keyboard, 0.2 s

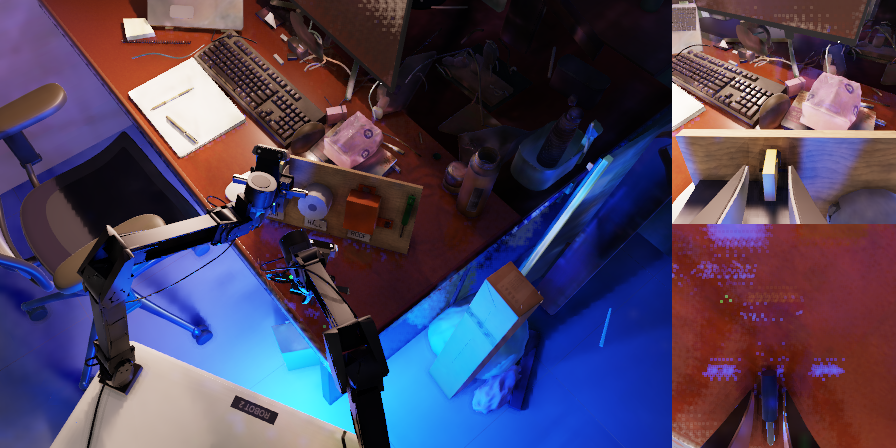R -50 1230 548, 7 97 23, 97 -1 -25, 23. L -128 1060 776, 25 34 91, 96 1 -27, 29. Camera 1244, 0 86 51, 100 0 0

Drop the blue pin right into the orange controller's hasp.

R> x4
